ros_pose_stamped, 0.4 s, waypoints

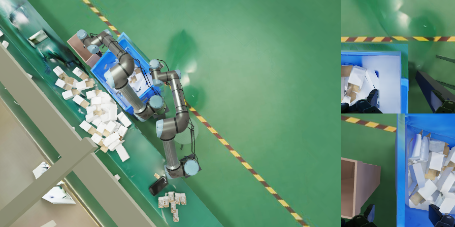R 268 -977 871, -2 3 -100, -44 90 3, 87. L -103 -521 867, 1 -4 -100, -25 97 -4, 87. Camera 91 120 2566, -9 -17 -98, -88 47 0
right_pose: {position: {x: 0.2677, y: -0.9768, z: 0.8711}, orientation: {x: 0.224, y: -0.974, z: -0.016, w: 0.007}}
right_gripper: {position: 0.0875}
left_pose: {position: {x: -0.1031, y: -0.5214, z: 0.8670}, orientation: {x: -0.128, y: 0.992, z: -0.020, w: 0.002}}
left_gripper: {position: 0.0873}

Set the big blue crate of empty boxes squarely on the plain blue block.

right_pose: {position: {x: 0.2667, y: -0.9773, z: 0.8786}, orientation: {x: 0.224, y: -0.974, z: -0.017, w: 0.007}}
right_gripper: {position: 0.0871}
left_pose: {position: {x: -0.1052, y: -0.5215, z: 0.8749}, orientation: {x: -0.129, y: 0.991, z: -0.021, w: 0.003}}
left_gripper: {position: 0.0874}
